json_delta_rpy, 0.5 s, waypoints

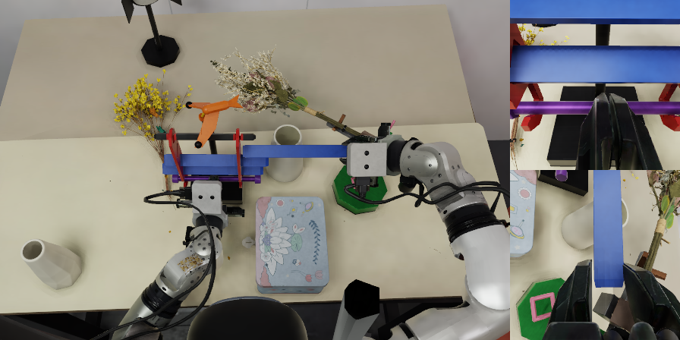R 362 -174 201, 49 56 -67, 82 -4 57, 21. L 374 62 94, 97 -7 -25, -7 -100 1, 0. Camera -9 -3 864, 46 -2 -89, -5 -100 -1

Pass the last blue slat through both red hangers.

{"right": {"position": {"x": 1.1, "y": 13.9, "z": -0.8}, "rotation": {"roll": 0.5, "pitch": -0.7, "yaw": 0.1}, "grip": 0.00}, "left": {"position": {"x": 0.0, "y": 2.5, "z": -4.1}, "rotation": {"roll": 0.8, "pitch": 0.2, "yaw": 0.4}}}
